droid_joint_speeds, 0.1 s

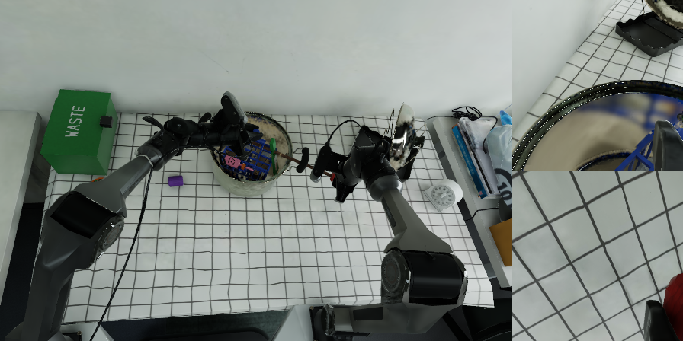R joints -5 91 -60 -10 48 -65, 336 -367 133, 25 -17 -95, 86 -42 30, 29. L joints -31 130 -105 -84 36 95, 451 -142 182, 29 -88 -38, -94 -33 4, 18. Camera -1 12 864, 44 -19 -88, -10 -98 16

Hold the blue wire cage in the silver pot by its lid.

[0.01, 0.01, -0.01, 0.00, 0.00, 0.00, 1.00, 0.00, 0.00, 0.00, 0.00, 0.00, 0.00, 1.00]
